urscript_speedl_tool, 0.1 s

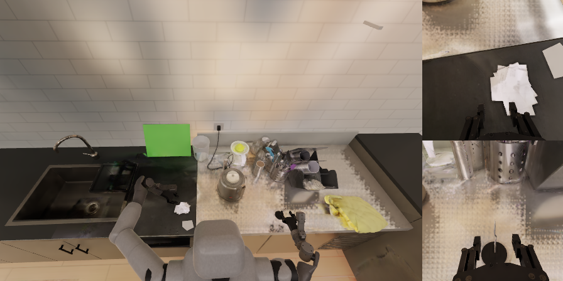R 501 1133 448, 0 37 93, 100 0 0, 48. L -224 1184 559, 67 75 -5, -7 0 -100, 38. Camera 1247, 1 72 69, 100 -2 0

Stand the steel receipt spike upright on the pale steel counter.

speedl(in_tool([0.004, 0.001, 0.056, -0.01, 0.01, -0.03]), a=5) # right
rq_move(126) # right
speedl(in_tool([0.000, 0.000, 0.000, 0.00, 0.00, 0.00]), a=5) # left
rq_move(125) # left
